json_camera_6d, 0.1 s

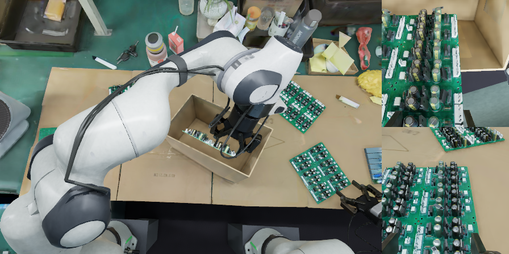R 625 243 997, -38 -52 77, 88 -45 14, 77. L 107 66 746, -25 68 69, 88 46 -13, 66. Camera 1073, 0 -29 -96
{"right": {"position": [0.625, 0.243, 0.997], "rotation": [-0.272, -0.729, -0.628, 0.882, -0.450, 0.140], "gripper": 0.077}, "left": {"position": [0.107, 0.066, 0.746], "rotation": [0.401, -0.576, 0.712, 0.881, 0.455, -0.129], "gripper": 0.066}}

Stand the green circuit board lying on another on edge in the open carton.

{"right": {"position": [0.625, 0.243, 0.997], "rotation": [-0.271, -0.729, -0.628, 0.882, -0.449, 0.140], "gripper": 0.078}, "left": {"position": [0.117, 0.067, 0.790], "rotation": [0.391, -0.529, 0.753, 0.875, 0.467, -0.126], "gripper": 0.026}}
